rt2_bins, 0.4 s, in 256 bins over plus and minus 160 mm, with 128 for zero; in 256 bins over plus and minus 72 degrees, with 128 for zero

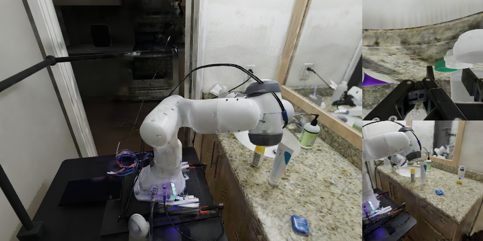R 493 487 18, -2 81 -59, -100 -1 1, 44. Camera -47 -583 625, 14 84 -52, 99 -17 0

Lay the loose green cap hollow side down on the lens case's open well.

0 128 128 128 128 128 128 129
